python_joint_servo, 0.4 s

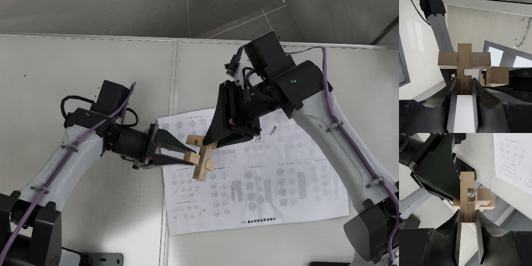R joints 31 118 107 -66 -48 40, 276 23 190, -26 72 -65, -17 -69 -70, 19. L joints -15 100 58 -47 72 -96, 241 70 168, -23 -92 -31, 97 -21 -8, 19. Camera 146 42 1028, 17 1 -99, 4 -100 0
right.servo_j([0.540, 2.066, 1.860, -1.144, -0.843, 0.696])
right.gripper.move(0.019)
left.servo_j([-0.255, 1.741, 1.008, -0.813, 1.253, -1.680])
left.gripper.move(0.019)

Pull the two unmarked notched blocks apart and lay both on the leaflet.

right.servo_j([0.537, 2.092, 1.832, -1.155, -0.882, 0.680])
right.gripper.move(0.000)
left.servo_j([-0.250, 1.732, 1.000, -0.783, 1.247, -1.695])
left.gripper.move(0.000)
